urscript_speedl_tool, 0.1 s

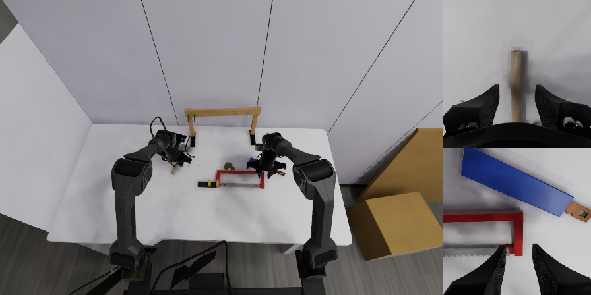R 179 969 464, -1 99 -17, 100 0 -4, 33. L -214 983 539, 1 100 6, -94 -1 34, 47. Camera 1015, -1 85 53, 100 1 0

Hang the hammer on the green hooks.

speedl(in_tool([0.000, 0.000, 0.000, 0.00, 0.00, 0.00]), a=5) # right
rq_move(167) # right
speedl(in_tool([0.004, 0.002, 0.011, 0.00, 0.00, 0.00]), a=5) # left
rq_move(137) # left
